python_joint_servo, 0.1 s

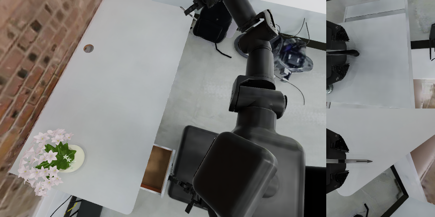R joints 11 -74 -45 -64 -44 72 23, 330 -828 60, 50 -29 -82, -51 -86 0, 7. L joints 19 14 -53 -50 130 -24 -60, 144 137 -371, 92 -16 -35, 34 -6 94, 9. Camera 237 10 778, 8 -28 -96, -96 -29 0
right.servo_j([0.185, -1.294, -0.792, -1.124, -0.770, 1.257, 0.394])
right.gripper.move(0.007)
left.servo_j([0.325, 0.248, -0.930, -0.866, 2.262, -0.426, -1.041])
left.gripper.move(0.009)

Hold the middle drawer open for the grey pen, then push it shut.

right.gripper.move(0.000)
left.servo_j([0.338, 0.242, -0.932, -0.848, 2.265, -0.422, -1.062])
left.gripper.move(0.000)
